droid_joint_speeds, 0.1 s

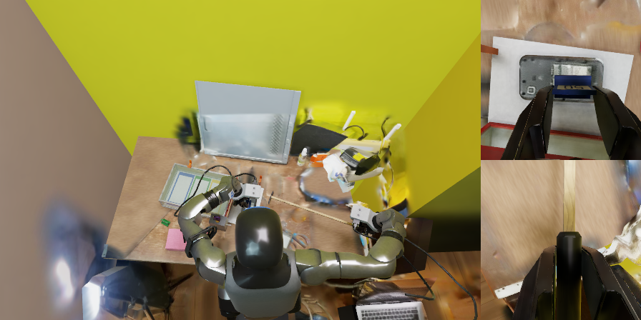R joints 20 -95 2 27 41 -20 69, 159 -373 111, 15 31 -94, 90 -44 0, 18. L joints -80 44 -71 5 -22 41 -59, 286 28 75, -8 -38 -92, -99 16 2, 33. Camera -143 41 1156, 50 1 -87, -3 -100 -2

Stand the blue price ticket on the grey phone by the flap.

[0.00, 0.00, 0.00, 0.00, 0.00, 0.00, 0.00, 1.00, 0.02, -0.06, 0.00, 0.06, 0.00, 0.06, 0.05, 1.00]
